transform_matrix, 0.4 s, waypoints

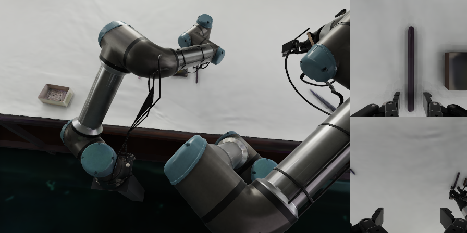R 378 -364 437, 50 -2 -87, 0 100 -2, 88. L 666 -53 19, -1 0 -100, 0 100 0, 39. Camera -184 24 954, 47 2 -88, 9 -100 2
right matrix: -0.866 0.001 0.499 0.378 -0.008 1.000 -0.016 -0.364 -0.499 -0.018 -0.866 0.437; gripper: 0.088
left matrix: -1.000 0.001 -0.008 0.666 0.001 1.000 0.000 -0.053 0.008 0.000 -1.000 0.019; gripper: 0.039

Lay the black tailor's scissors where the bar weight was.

left matrix: -1.000 0.001 -0.002 0.668 0.001 1.000 0.001 -0.053 0.002 0.001 -1.000 0.051; gripper: 0.088
